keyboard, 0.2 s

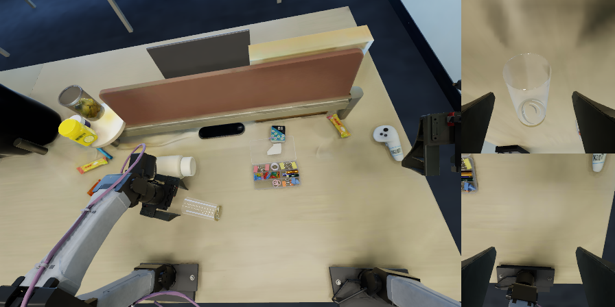R 337 400 126, -3 89 46, 100 2 4, 87. L -279 638 87, 4 100 1, 23 -2 97, 86. Camera 715, -14 92 37, 99 15 0

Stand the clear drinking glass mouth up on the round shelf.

R> x1 L> d1 f19
